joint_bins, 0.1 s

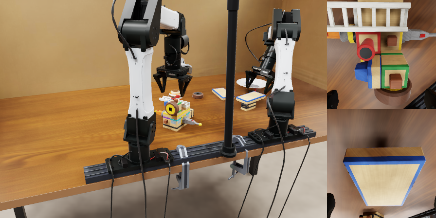R joints -32 124 97 -85 -17 39, 305 -375 76, -14 45 -88, -96 -27 2, 95. L joints -40 93 78 -76 0 12, 209 67 150, -2 0 -100, -80 -59 2, 83. Camera -722 420 517, 87 -30 -40, -33 -95 -1

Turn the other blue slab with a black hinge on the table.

129 127 125 130 128 129 255 128 128 128 128 128 128 223
